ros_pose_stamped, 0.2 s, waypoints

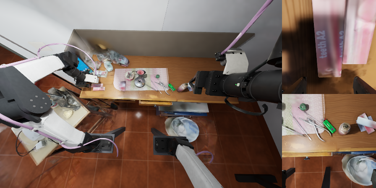R 271 -276 311, 46 0 -89, -3 -100 -1, 90. L 380 350 36, -2 0 -100, -100 -7 2, 49. Camera 136 -45 579, 31 1 -95, 3 -100 0
right_pose: {position: {x: 0.2706, y: -0.2761, z: 0.3113}, orientation: {x: -0.971, y: 0.017, z: -0.238, w: 0.002}}
right_gripper: {position: 0.0896}
left_pose: {position: {x: 0.3802, y: 0.3503, z: 0.0357}, orientation: {x: 0.732, y: -0.682, z: -0.008, w: 0.005}}
left_gripper: {position: 0.0486}

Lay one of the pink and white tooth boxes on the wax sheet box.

left_pose: {position: {x: 0.3798, y: 0.3501, z: 0.0287}, orientation: {x: 0.733, y: -0.681, z: -0.005, w: 0.002}}
left_gripper: {position: 0.0479}
